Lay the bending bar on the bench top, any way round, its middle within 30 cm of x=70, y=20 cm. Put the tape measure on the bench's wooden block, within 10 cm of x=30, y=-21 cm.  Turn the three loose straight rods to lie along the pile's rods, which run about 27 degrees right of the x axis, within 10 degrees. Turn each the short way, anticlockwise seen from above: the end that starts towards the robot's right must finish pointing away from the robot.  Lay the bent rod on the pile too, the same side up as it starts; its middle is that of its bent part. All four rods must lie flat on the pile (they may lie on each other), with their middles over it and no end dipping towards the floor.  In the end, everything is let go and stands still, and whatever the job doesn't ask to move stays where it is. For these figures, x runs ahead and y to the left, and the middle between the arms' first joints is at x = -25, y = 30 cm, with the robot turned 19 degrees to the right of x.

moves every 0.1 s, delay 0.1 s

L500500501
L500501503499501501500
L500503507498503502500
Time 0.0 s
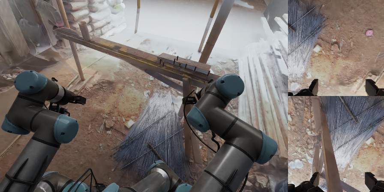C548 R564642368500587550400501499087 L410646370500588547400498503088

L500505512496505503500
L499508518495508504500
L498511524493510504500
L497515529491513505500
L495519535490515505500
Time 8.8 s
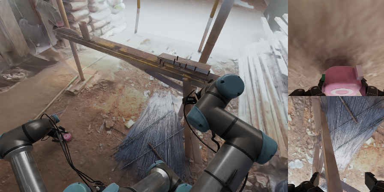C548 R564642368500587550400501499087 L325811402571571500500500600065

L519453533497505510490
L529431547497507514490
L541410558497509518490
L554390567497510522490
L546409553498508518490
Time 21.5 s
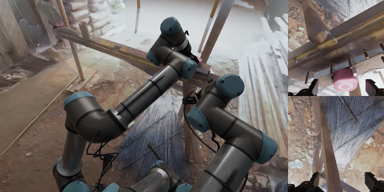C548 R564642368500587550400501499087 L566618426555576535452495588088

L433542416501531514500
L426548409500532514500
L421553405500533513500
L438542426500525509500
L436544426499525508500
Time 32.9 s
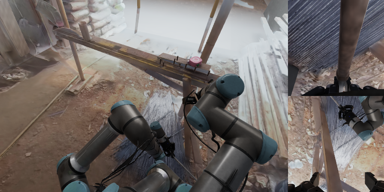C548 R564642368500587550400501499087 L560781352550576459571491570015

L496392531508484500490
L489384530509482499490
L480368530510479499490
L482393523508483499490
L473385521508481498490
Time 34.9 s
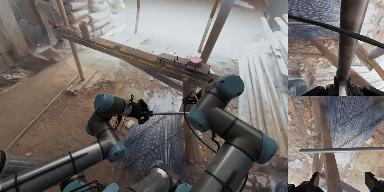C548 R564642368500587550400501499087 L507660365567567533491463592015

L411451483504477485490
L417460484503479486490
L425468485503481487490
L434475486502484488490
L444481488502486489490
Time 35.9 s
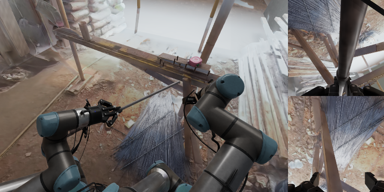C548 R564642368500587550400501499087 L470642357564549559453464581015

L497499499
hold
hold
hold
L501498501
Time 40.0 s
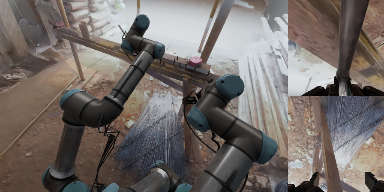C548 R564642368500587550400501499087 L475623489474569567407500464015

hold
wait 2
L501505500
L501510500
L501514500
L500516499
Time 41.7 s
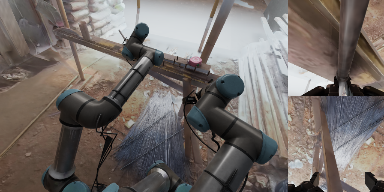C548 R564642368500587550400501499087 L475633490474569567407499464015

L500497498500500500517
L500497498500500500517
L501492497500500500516
L502490496
L503486495
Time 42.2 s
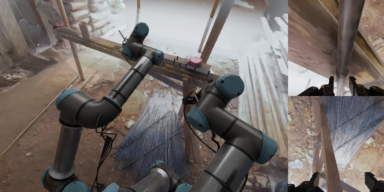C548 R564642368500587550400501499087 L475632489473569567407500464032

L503483495
L504482495
L504482495
L504483495
L504484495
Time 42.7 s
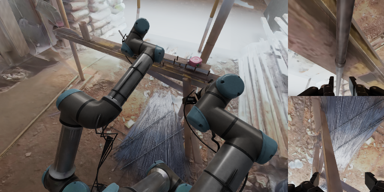C548 R564642368500587550400501499087 L475626488474569567407500464032

L504490496
L503494498
L503499499
L503502500
L503503501
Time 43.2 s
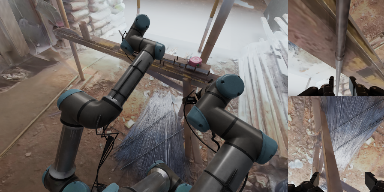C548 R564642368500587550400501499087 L475621486474569567407500464032

L502504501
L502504501
L501504501
L501503500
hold
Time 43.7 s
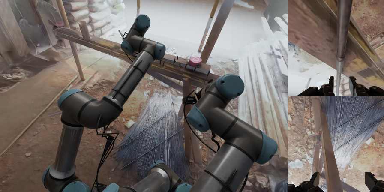C548 R564642368500587550400501499087 L476622487473569567407499464032

hold
hold
hold
L500498500
L499497500
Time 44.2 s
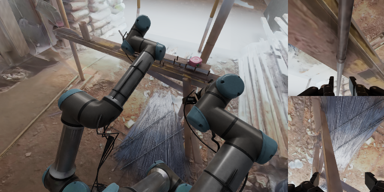C548 R564642368500587550400501499087 L476623487473569567407499464032

L499497500
L499497500
hold
hold
hold
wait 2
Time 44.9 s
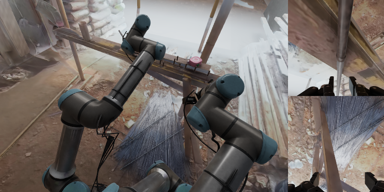C548 R564642368500587550400501499087 L476622487474569567407499464032

hold
L503500496500501500500
L511496486499504500500
L522492469498509501500
L536486448497516501500
L546483425496522502500
L552483404495527503500
L553486386495532503500
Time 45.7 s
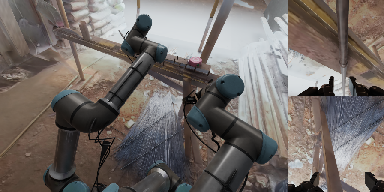C548 R564642368500587550400501499087 L483619476480571568403498474032

L541491407496525503500
L537496398496528503500
L531503391496529503500
L527510380496532504500
L521517374496534504500
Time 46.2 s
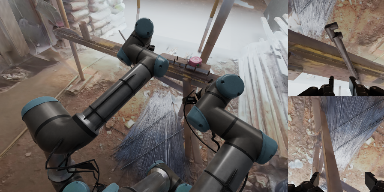C548 R564642368500587550400501499087 L495616449496574568400494500032

L514523377496533504500
L508527389497530504500
L503526407498526503500
L501522431499519502500
L500516455499513501500
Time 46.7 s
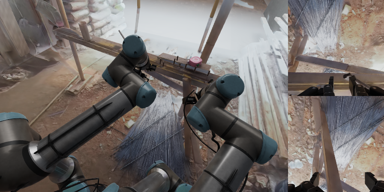C548 R564642368500587550400501499087 L501622411516577562407491535032

L501510474500507500500
L501506486500504500500
L501503493
L501501496
L501501498
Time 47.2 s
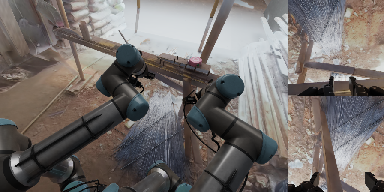C548 R564642368500587550400501499087 L501625403521577561410490543032

hold
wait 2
L505506502499500501500
L517522507498502502500
L535549515496504504500
L555584522493507507500
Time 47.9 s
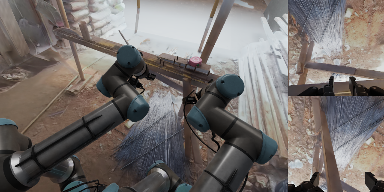C548 R564642368500587550400501499087 L502627403521577560411490544032

L572622527490510509500
L560606522491509508500
L566634521489511509500
L547603514492508507500
L553637512490511509500
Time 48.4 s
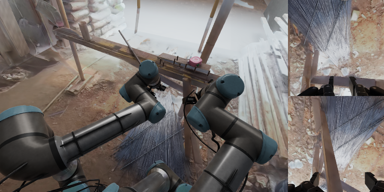C548 R564642368500587550400501499087 L520657410520584551416488553032

L539607508492508507500
L544646504489511509500
L532615502491508507500
L532655495488511509500
L522622494491509507500
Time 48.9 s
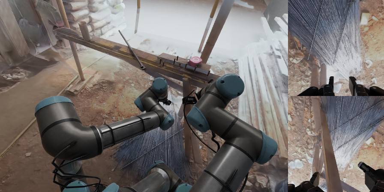C548 R564642368500587550400501499087 L534694412517590541423487562032

L519659485488511509500
L512623486491509507500
L506657476488511508500
L501621479491508506500
L492650468488510507500
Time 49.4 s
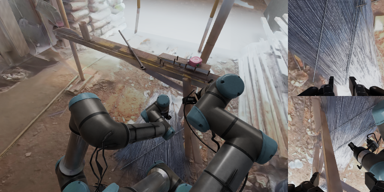C548 R564642368500587550400501499087 L539735409514595529431488571032

L491615474491508506500
L481638462488510507500
L484604470491507505500
L474621459489509506500
L466627452488509506500
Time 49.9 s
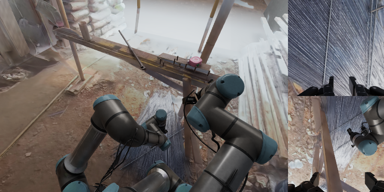C548 R564642368500587550400501499087 L537773399510598518438492578032

L470602460490507505500
L466600457490507505500
L467586460492506504500
L472569467493505503500
L479548476495503502500
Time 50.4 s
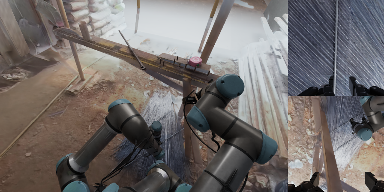C548 R564642368500587550400501499087 L528804387506600507445498583032

L486530485497502501500
L492516492
L495509496
L497505498
L498503499
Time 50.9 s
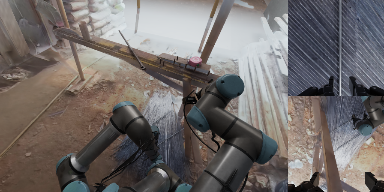C548 R564642368500587550400501499087 L524813382506600503447500585032

L499502500
hold
hold
hold
hold
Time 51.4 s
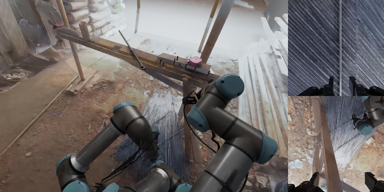C548 R564642368500587550400501499087 L524814382505600503447500585032

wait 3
L500505500500500500494
L500510499500500500494
L500515499500500500494
L501519499
L501518499
L501516500
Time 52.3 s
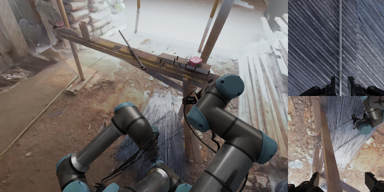C548 R564642368500587550400501499087 L524817382505600503447500585026

L501514500
L501512499
L500509499500500500483
L500506499500500500483
L500503499500500500483
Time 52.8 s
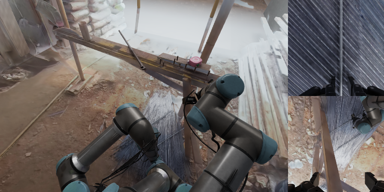C548 R564642368500587550400501499087 L524821382505600503447500585026

hold
L501500500500500500482
L501498500500500500491
L501495500500500500491
L501493500500500500491
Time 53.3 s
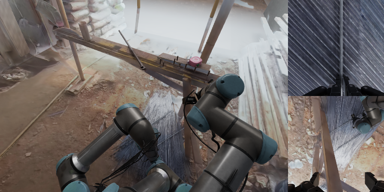C548 R564642368500587550400501499087 L524822382505600503447500585008

L500488500500500500495
L500483500500500500495
L501481500500498500495
L501481500500495500495
L501482500499489499495
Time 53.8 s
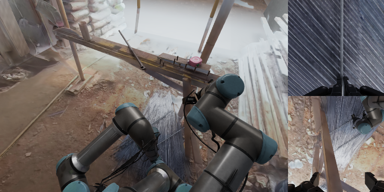C548 R564642368500587550400501499087 L524819382505600503446500584006

L501483500499483498495
L500483500498478498495
L500483500498475497495
L500483501498473497495
L500483501498472497495
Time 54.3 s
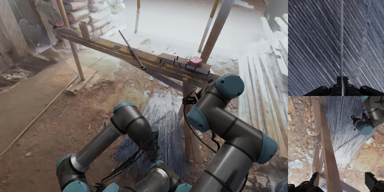C548 R564642368500587550400501499087 L524814382506600503433502574006

L500487501498478497495
L500490501499485498495
L500493501499491499495
L500495501500496499495
L500496501
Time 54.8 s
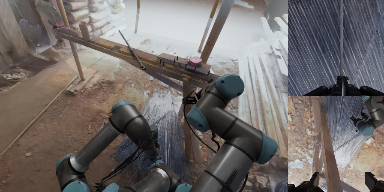C548 R564642368500587550400501499087 L524811382508600502419505558006

L500497501
L500497501
L500498501
hold
hold
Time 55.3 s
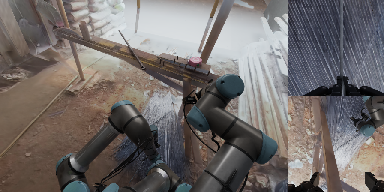C548 R564642368500587550400501499087 L524811382508600503418505557006

hold
L504501503500499500494
L516503511499497500494
L534506523499493500494
L552508535499488499494
L569510547498484499494
L582508556498481499494
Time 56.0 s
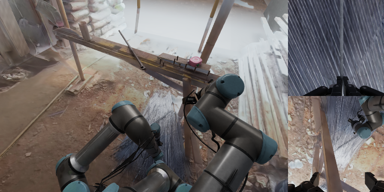C548 R564642368500587550400501499087 L531811387509600503416506553006

L589505561498479498494
L591500563498478498494
L586496560498478498494
L577493554498480498494
L563493544498482499494
